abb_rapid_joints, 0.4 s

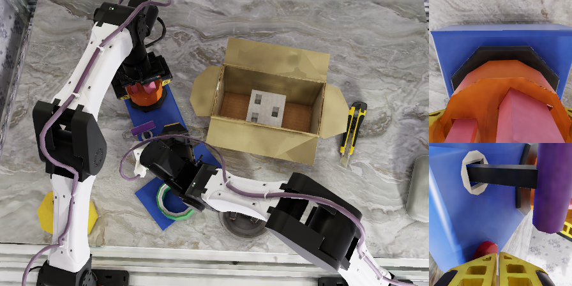R joints 62 125 78 7 38 -62, 346 124 72, 83 24 -50, 49 12 86, 0. L joints -15 138 130 -84 0 -38, 447 199 86, -3 1 -100, 43 -90 -2, 78. Camera -3 -5 935, 35 3 -94, 4 -100 -2
T_ROB_R: MoveAbsJ [61.8,125.2,78.4,7.0,38.3,-61.9], vmax, fine, tool0;
T_ROB_R: g_MoveTo 0.0;
T_ROB_L: MoveAbsJ [-14.7,137.8,130.1,-83.7,-0.1,-37.9], vmax, fine, tool0;
T_ROB_L: g_MoveTo 78.1;

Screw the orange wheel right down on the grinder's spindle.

T_ROB_R: MoveAbsJ [61.6,125.5,78.0,7.0,37.2,-62.5], vmax, fine, tool0;
T_ROB_L: MoveAbsJ [-15.1,136.7,128.5,-82.2,-0.6,15.0], vmax, fine, tool0;
T_ROB_L: g_MoveTo 37.8;
